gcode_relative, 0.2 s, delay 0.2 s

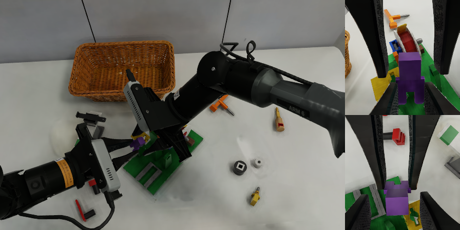R 254 54 165, -14 64 -75, 88 43 20, 41. L 243 86 156, 47 -77 -42, -88 -42 -22, 21. Camera -1 15 684, 52 -4 -85, -9 -100 0

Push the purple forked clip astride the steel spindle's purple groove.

T1 G91 G1 X0.0 Y0.0 Z0.0 A0.0 B0.0 C0.0 S0.0
T2 G91 G1 X0.3 Y0.2 Z0.0 A-0.1 B0.0 C0.2 S0.0
